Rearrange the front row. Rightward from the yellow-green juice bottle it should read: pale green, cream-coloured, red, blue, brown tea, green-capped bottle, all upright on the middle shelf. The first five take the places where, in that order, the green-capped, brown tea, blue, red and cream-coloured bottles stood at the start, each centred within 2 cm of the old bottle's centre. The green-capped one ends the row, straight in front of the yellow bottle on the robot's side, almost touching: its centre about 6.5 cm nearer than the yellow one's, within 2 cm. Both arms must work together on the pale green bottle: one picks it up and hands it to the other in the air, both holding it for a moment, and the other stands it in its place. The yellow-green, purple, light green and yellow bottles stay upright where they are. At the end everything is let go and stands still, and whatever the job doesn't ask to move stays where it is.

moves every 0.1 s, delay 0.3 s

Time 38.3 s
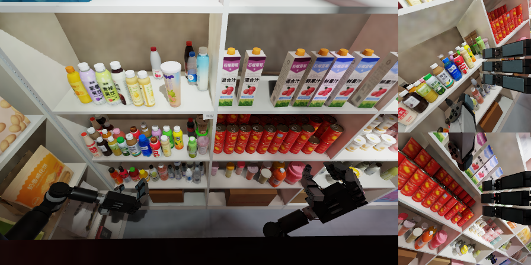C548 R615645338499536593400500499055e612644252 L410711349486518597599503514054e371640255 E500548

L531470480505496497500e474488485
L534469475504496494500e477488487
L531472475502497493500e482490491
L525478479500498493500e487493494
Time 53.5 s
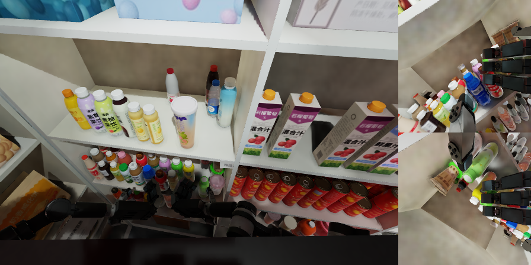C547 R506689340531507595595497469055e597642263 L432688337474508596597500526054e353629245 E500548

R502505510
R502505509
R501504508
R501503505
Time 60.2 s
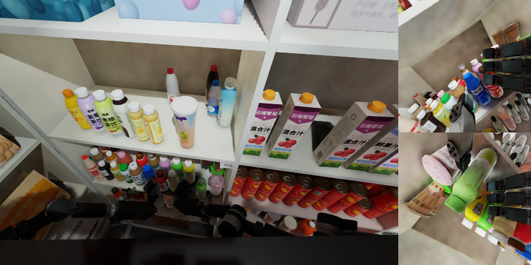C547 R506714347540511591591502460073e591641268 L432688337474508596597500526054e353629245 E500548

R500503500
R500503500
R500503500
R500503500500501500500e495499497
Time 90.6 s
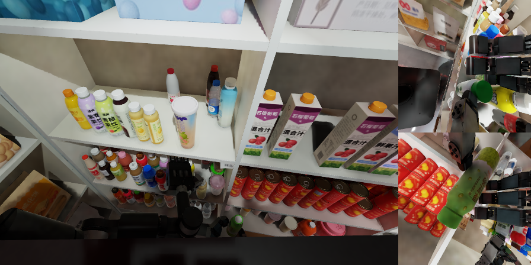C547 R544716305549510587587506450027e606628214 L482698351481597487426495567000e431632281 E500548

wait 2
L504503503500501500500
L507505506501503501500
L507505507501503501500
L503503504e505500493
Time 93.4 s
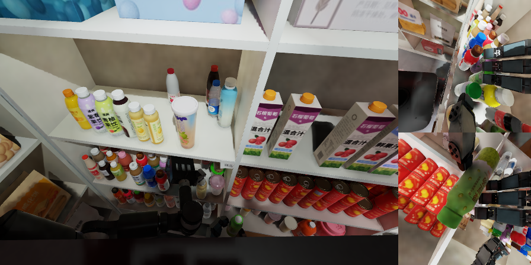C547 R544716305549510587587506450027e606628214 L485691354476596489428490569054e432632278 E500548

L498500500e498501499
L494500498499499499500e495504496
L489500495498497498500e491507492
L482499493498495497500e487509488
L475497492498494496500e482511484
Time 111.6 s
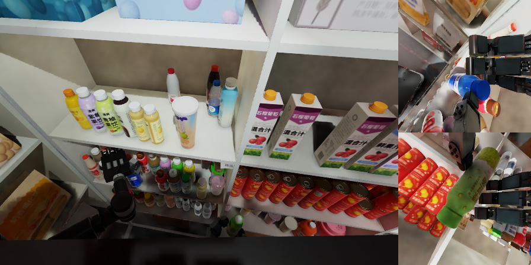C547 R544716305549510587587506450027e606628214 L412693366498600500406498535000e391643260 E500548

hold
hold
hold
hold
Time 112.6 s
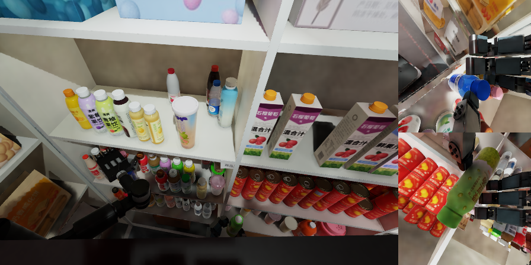C547 R544716305549510587587506450027e606628214 L406695368496600500401496511000e404641269 E500548

L500500500500500500526
L500501500500500500511
hold
hold
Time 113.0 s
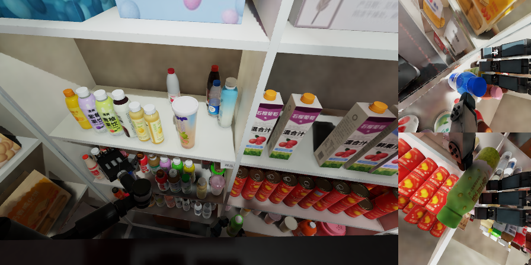C547 R544716305549510587587506450027e606628214 L406695369496600501401496511047e405641270 E500548

hold
hold
hold
L498495501
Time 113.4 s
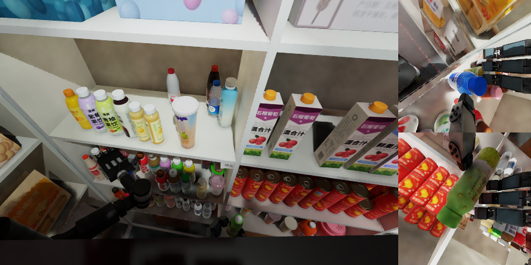C547 R544716305549510587587506450027e606628214 L406695369496600501401496511053e404641270 E500548

L496491501501500499500
L497488501
L499487500
L500487500
L501493500
L501498501
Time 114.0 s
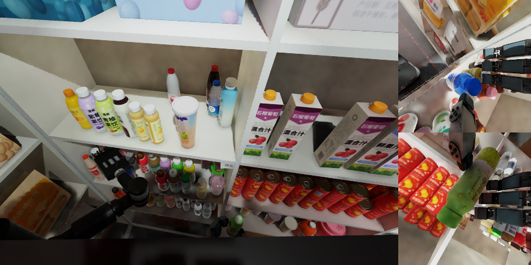C547 R544716305549510587587506450027e606628214 L404691369497600502401497510053e403642269 E500548

hold
hold
hold
L520493505505509500500e495502494
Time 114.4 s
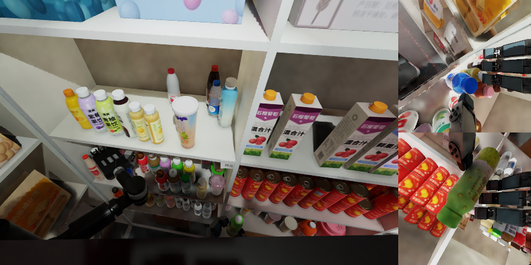C547 R544716305549510587587506450027e606628214 L404688369497600502401497510053e402642268 E500548

L569479508513529500500e488504483
L609471496516543499500e483504475
L594477484512536499500e486503479
L540492488504516500500e494501490
L506499497
hold
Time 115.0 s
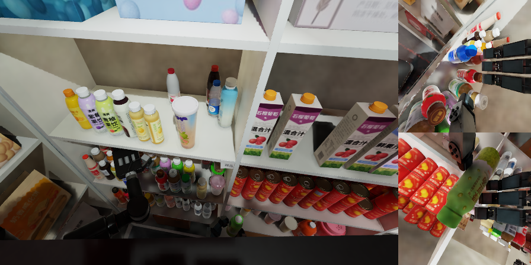C547 R544716305549510587587506450027e606628214 L436680369504598520414493551053e398643262 E500549

hold
hold
L513513494497504503500e505500499
L536536480491512509500e510500496
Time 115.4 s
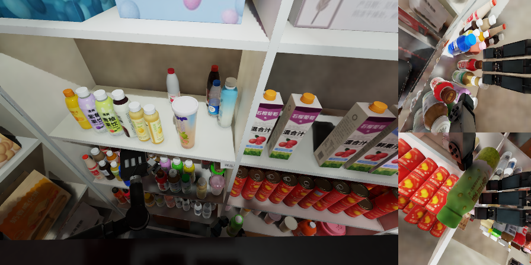C547 R544716305549510587587506450027e606628214 L442678367505598521419492558053e397643260 E500549

L540540476490514510500e511500496
L520519488495507504500e505500498
L504503497
L500500500
hold
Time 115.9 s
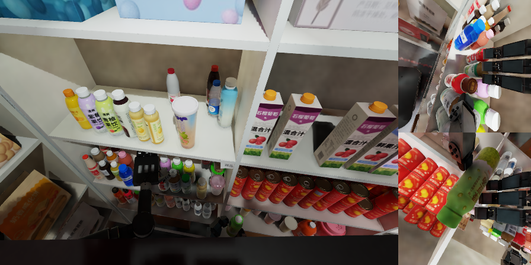C547 R544716305549510587587506450027e606628214 L454690361498599511429491569053e400643259 E500549

hold
L497503500
L494506501
L495505501
L497505501
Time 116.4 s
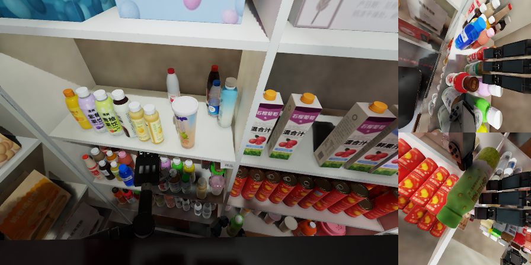C547 R544716305549510587587506450027e606628214 L454691360498599510429491570053e400643259 E500548

L499507501
L499507501
L499505501
L499505501
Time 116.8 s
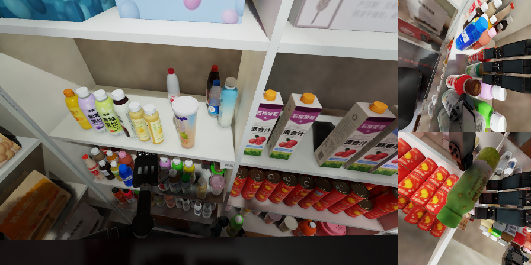C547 R544716305549510587587506450027e606628214 L452693361498599510429491570053e399643259 E500548

L499505501
L499503501
L499502501
L499502501
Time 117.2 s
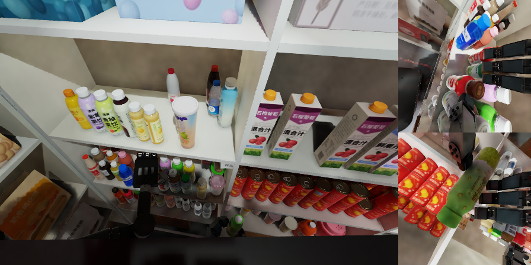C547 R544716305549510587587506450027e606628214 L452696361497599510429491570053e399643260 E500548

L498502501
L498502502
L499502501
L500501501500500500460
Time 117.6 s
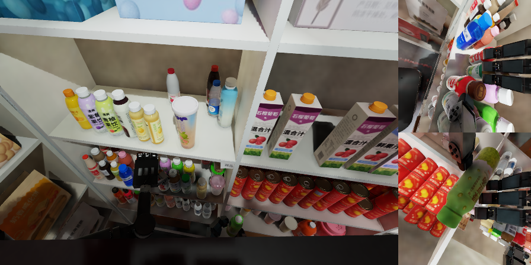C547 R544716305549510587587506450027e606628214 L451697361498599510429491570053e399643260 E500548

L500500501500500500460
L500500500500500500487
L500500500500500500488
hold
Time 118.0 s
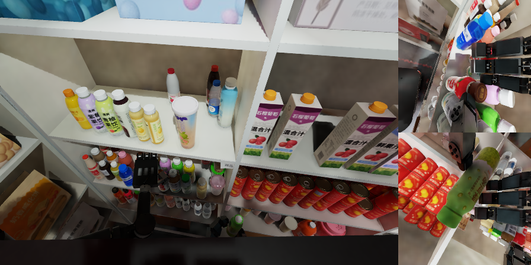C547 R544716305549510587587506450027e606628214 L451697361497599510429491570015e399643261 E500548

hold
hold
L500495499499500499500
L500490498498500497500
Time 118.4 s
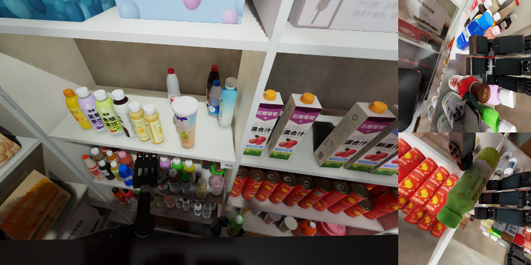C547 R544716305549510587587506450027e606628214 L451698361497599510429491570000e399643260 E500548

L500494498
hold
hold
hold
hold
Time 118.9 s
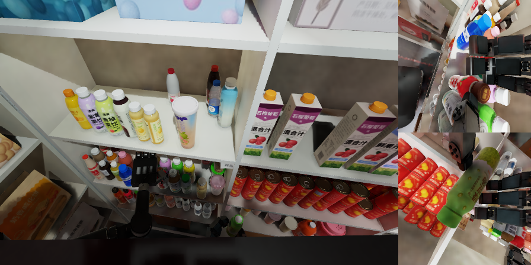C547 R544716305549510587587506450027e606628214 L451695361500600508429494570000e398643259 E500548

L498500500500497501500e506500501
L492499500501490502500e517499503
L487497499503484503500e528498506
L487493496504482503500e532496507
L490490493504484503500e530496506
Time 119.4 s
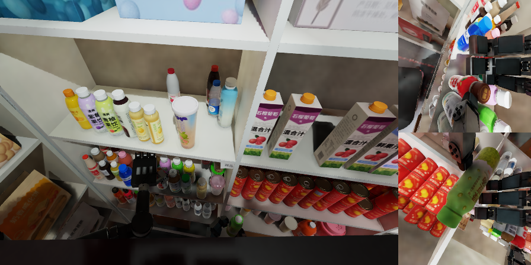C547 R544716305549510587587506450027e606628214 L449695361498600508426493567000e400643260 E500548

L494492494503489502500e520496504
L499497498501496501500e508499502
hold
hold
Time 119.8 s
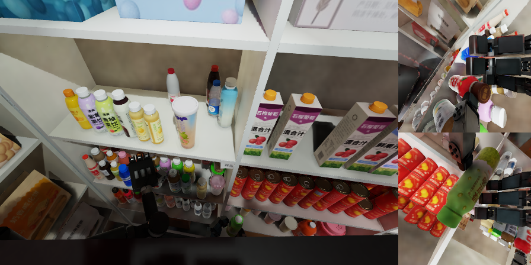C547 R544716305549510587587506450027e606628214 L444692359491599512413486547000e411642262 E500549

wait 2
L498503502499498499500e503499505
L491508509498491496500e511496519
L482511514497483494500e520491534
L477509514497479495500e523486540
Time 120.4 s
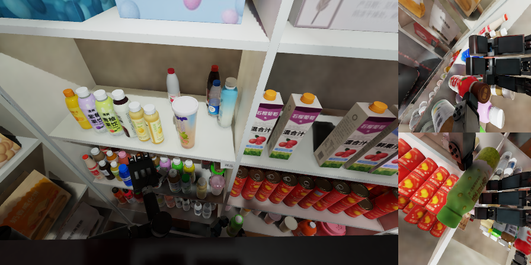C547 R544716305549510587587506450027e606628214 L444692359490599512412486545000e414641264 E500549

L478504510498481496500e521485537
L486500506499487497500e513489524
L494500502499494499500e506495510
hold
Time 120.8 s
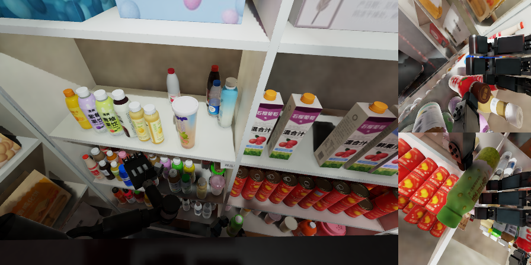C547 R544716305549510587587506450027e606628214 L436696364495600507403494523000e420637276 E500548

hold
hold
hold
L501503498
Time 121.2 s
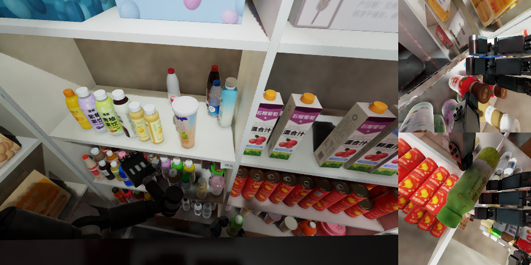C547 R544716305549510587587506450027e606628214 L434695365496600506401495514000e423635281 E500549

L501506498499500499500
L500506499
L500504500
L500502500500500500540
L500501501500500500540e499499505
L500500501500500500525e498499505
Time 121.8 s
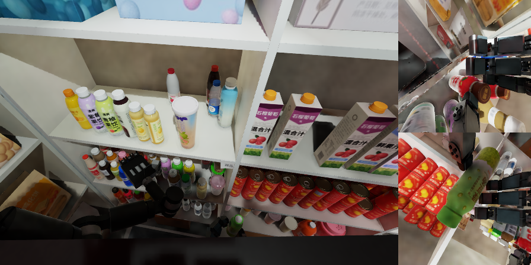C547 R544716305549510587587506450027e606628214 L434697364497600505401497514000e424635281 E500548

L500500500500500500511
hold
hold
hold
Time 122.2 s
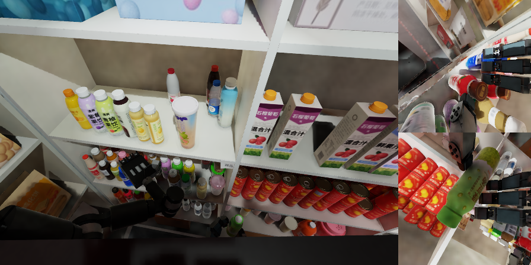C547 R544716305549510587587506450027e606628214 L434697364497600506401497514053e424634282 E500548

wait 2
L501496501501500504500
L502491503502500507500
L503487503501500504500
L503486502
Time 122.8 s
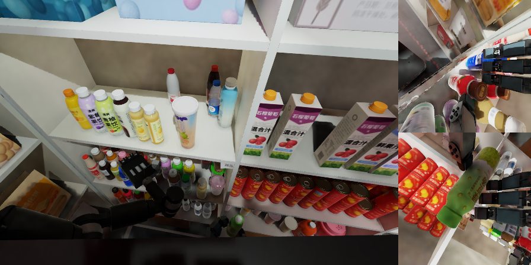C547 R544716305549510587587506450027e606628214 L434697364496600506401495514053e424634283 E500548

L503486501
L502489500e492502506
L501495500e495500507
hold
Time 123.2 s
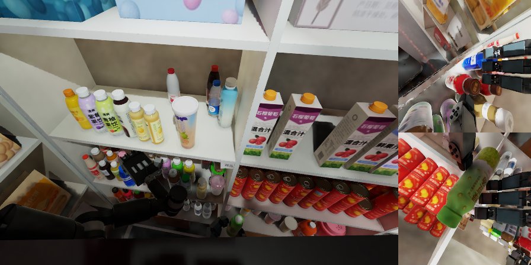C547 R544716305549510587587506450027e606628214 L435692365491599507401490514053e425633284 E500548

hold
hold
L500500499e500501499
L499500496497499500500e498502496
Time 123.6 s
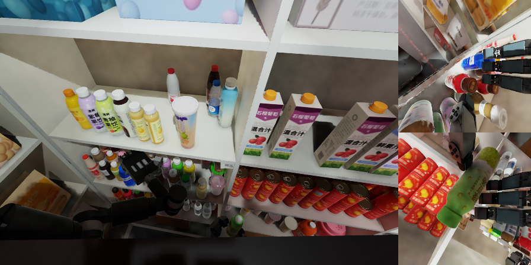C547 R544716305549510587587506450027e606628214 L435690365491599507401490514053e423634285 E500548

L498500492494499500500e495505493
L496499488493499500500e492507489
L493497485492498500500e492508486
L489495483490497501500e491508484
L484492482489497501500e489508482
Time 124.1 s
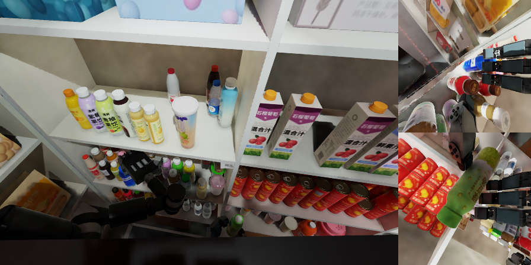C547 R544716305549510587587506450027e606628214 L435689363491600501401491513053e422635283 E500548

L480489482490497501500e487508480
L476487481490497501500e487508480
L473484482491497501500e487507481
L472484484492497502500e488506482
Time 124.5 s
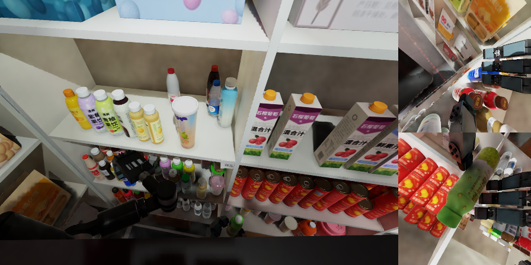C547 R544716305549510587587506450027e606628214 L430686355490598484401491511053e418638276 E500549

L473485484493497502500e490504484
L475486486494497502500e491504486
L480490489496498501500e493503489
L488494494e495502493
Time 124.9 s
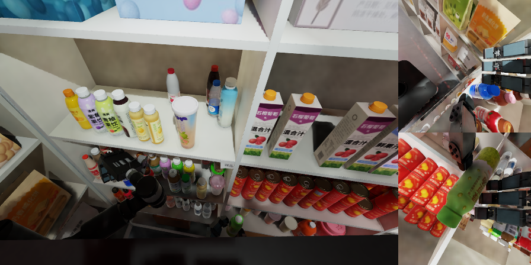C547 R544716305549510587587506450027e606628214 L418680348488595470401490508053e413641268 E500549

L496498497e498501497
hold
hold
hold
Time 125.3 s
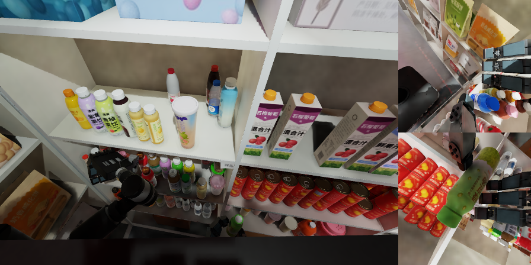C547 R544716305549510587587506450027e606628214 L411676344488593466401489506053e410642264 E500549

hold
L498502503499502501500e497501502
L493506511497507502500e487502504
L488512519496513503500e473503506
L485516526495518503500e461502508
L484518531493522504500e453500510
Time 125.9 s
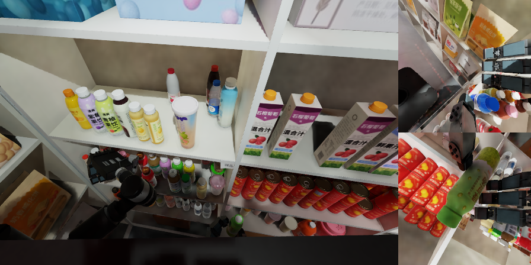C547 R544716305549510587587506450027e606628214 L410677345485592465401488509053e407642265 E500549

L485518532493525504500e448496511
L488516531493527503500e443492512
L492512527493527502500e444487514
L497507522494526501500e447483514
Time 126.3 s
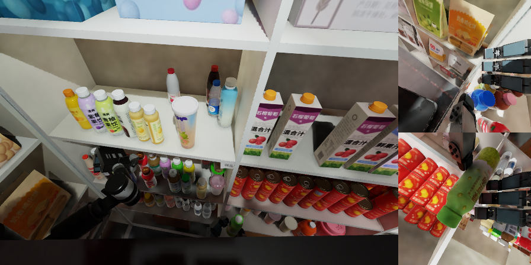C547 R544716305549510587587506450027e606628214 L404683356470588463409485538053e391642268 E500549

L501504516494524500500e453481513
L503501511495520500500e462482512
L504499506497515500500e472485509
L503499503498509500500e483490505
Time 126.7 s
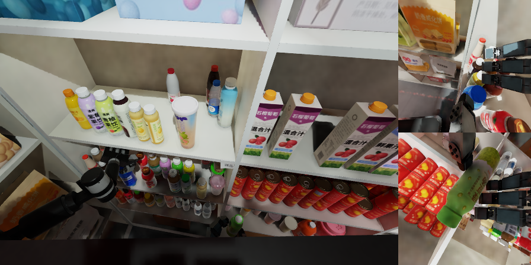C547 R544716305549510587587506450027e606628214 L402688367455584469431489571053e369636273 E500549

L501500501499503500500e493496501
hold
hold
hold
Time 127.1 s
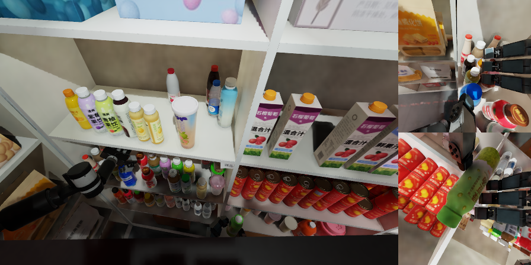C547 R544716305549510587587506450027e606628214 L403688369450583474445493583053e358631276 E500549

hold
L500503499
L500507499
L500508500
L500507500
L500506500
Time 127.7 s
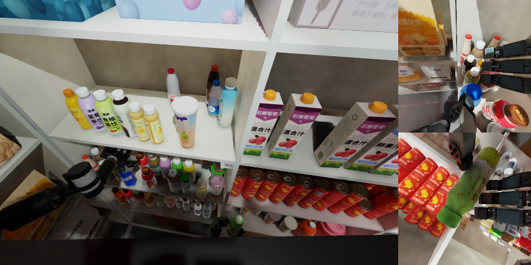C547 R544716305549510587587506450027e606628214 L403688369450583475445492583053e358631276 E500549

L500506500
L500505500
L500505499
L500503499
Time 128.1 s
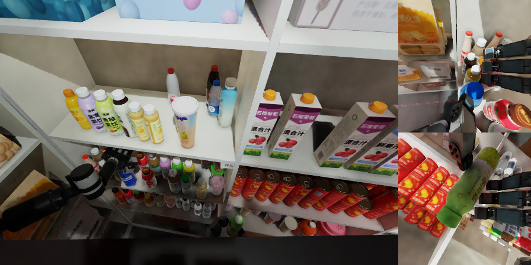C547 R544716305549510587587506450027e606628214 L403691369450583475445492583053e359632276 E500549

L499502501
L499503502
L498503501
L499502501
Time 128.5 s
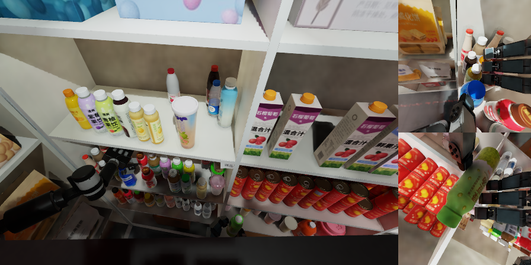C547 R544716305549510587587506450027e606628214 L403693369450583475445493583053e360632275 E500549

L499501500500501500460
L500501500500501500460
L500500500500500500487
L499500500500500500488
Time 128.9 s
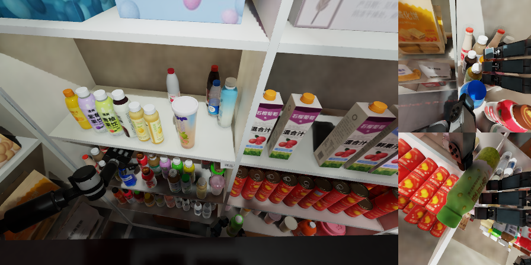C547 R544716305549510587587506450027e606628214 L403694369450583475446493584035e360632275 E500549

L500500501
hold
hold
L498495498
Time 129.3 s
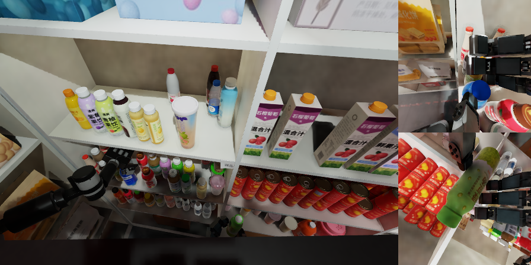C547 R544716305549510587587506450027e606628214 L403695369450583475446493584000e359632275 E500549

L497490496
L498494498
hold
hold
hold
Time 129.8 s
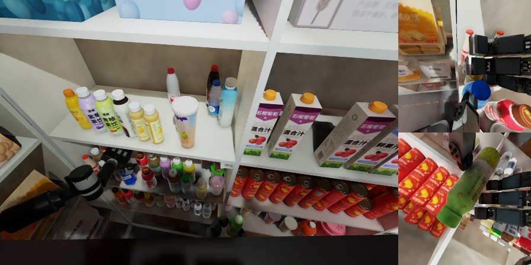C547 R544716305549510587587506450027e606628214 L402692368450583475446493584000e358631275 E500549

L505501494e504504496
L518502479500498501500e516512488
L534500463499496502500e532520480
L546495450498495501500e544523472
L549485443498492499500e552522466
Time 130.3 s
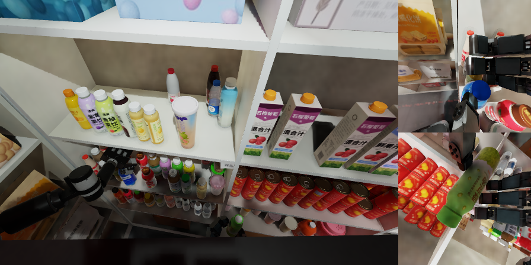C547 R544716305549510587587506450027e606628214 L404692366449582475445492583000e360633273 E500549

L544479442497490498500e555517465
L538475446496489497500e552511467
L529479457495490496500e543505474
L515486474497494497500e525502485
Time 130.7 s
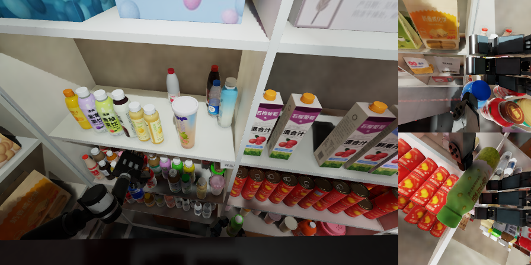C547 R544716305549510587587506450027e606628214 L422688345451581468438494578000e378641262 E500549

L506495490e509500494
L501499498
hold
hold
